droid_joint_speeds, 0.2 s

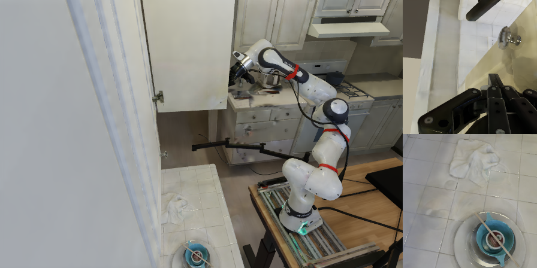R joints 29 -56 -67 -91 -14 106 -51, 268 -537 579, 78 6 -62, -8 100 -1, 0. Camera 656 510 1082, -21 -77 -60, -96 26 0

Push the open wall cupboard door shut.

[-0.37, -0.09, 0.32, -0.54, 0.01, 0.21, 0.19, 1.00]
